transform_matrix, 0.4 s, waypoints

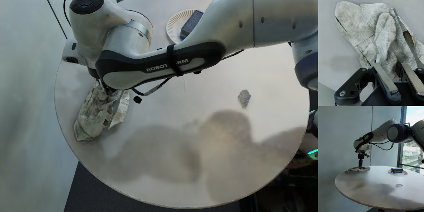R 765 -31 41, 10 -1 -100, -71 70 -8, 37. Camera 557 347 697, 4 -45 -89, -100 -8 0
matrix: -0.699 -0.708 0.098 0.765 -0.712 0.702 -0.009 -0.031 -0.063 -0.076 -0.995 0.041; gripper: 0.037

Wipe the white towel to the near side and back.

matrix: -0.699 -0.708 0.098 0.765 -0.712 0.702 -0.008 -0.031 -0.063 -0.075 -0.995 0.042; gripper: 0.076
